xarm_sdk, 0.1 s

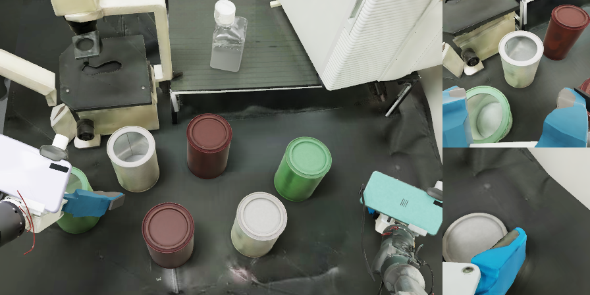R 303 -526 22, 62 -47 -62, -61 -79 -1, 93. L 351 157 203, 58 -38 -72, -55 -84 0, 94. Camera 21 -6 923, 46 -13 -88, -15 -99 7
right.set_servo_cartesian([303.5, -525.5, 22.3, -179.0, -51.6, -38.5])
right.set_gripper_position(840)
left.set_servo_cartesian([351.0, 156.6, 203.5, 179.8, -43.9, -32.9])
left.set_gripper_position(847)

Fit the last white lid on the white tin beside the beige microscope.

right.set_servo_cartesian([303.5, -525.6, 22.3, -179.0, -51.6, -38.5])
right.set_gripper_position(831)
left.set_servo_cartesian([351.0, 156.7, 203.5, 179.8, -43.9, -32.9])
left.set_gripper_position(850)
